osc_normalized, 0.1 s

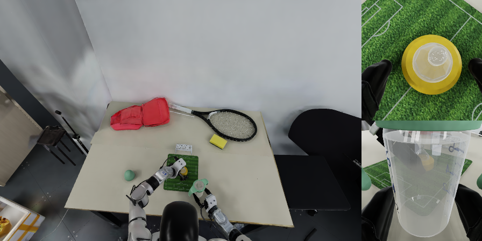R 276 -94 48, 78 62 -7, 62 -79 -1, 59. L 395 5 20, 42 -50 -76, -76 -65 1, 80. Camera -45 6 1042, 63 2 -78, 6 -100 2

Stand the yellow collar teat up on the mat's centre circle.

[0.000, 0.000, 0.000, 0.000, 0.000, 0.000, 0.56, -0.004, 0.000, 0.017, -0.002, 0.003, -0.002, -0.99]
